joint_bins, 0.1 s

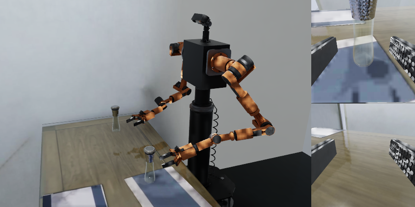R joints 88 -75 -113 -91 -23 -1 36, 464 -149 126, 92 39 -10, 39 -92 0, 71. L joints -51 -81 103 -121 25 13 -24, 438 378 110, 93 -16 -34, -17 -99 0, 71. Camera 940 1680 956, -32 -88 -34, -94 34 0

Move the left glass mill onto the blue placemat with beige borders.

done
